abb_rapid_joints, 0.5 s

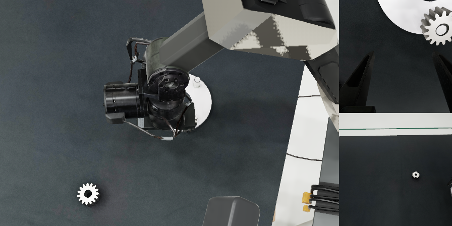R joints 23 97 -80 45 -15 92, 336 92 59, 3 -6 -100, -95 -30 -1, 68. Camera 258 347 808, 10 -36 -93, -96 -27 0
MoveAbsJ [22.8,97.3,-79.5,45.3,-14.5,92.4], vmax, fine, tool0;
g_MoveTo 68.0;

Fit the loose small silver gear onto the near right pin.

MoveAbsJ [29.0,106.4,-95.1,51.6,-19.8,76.2], vmax, fine, tool0;
g_MoveTo 69.5;
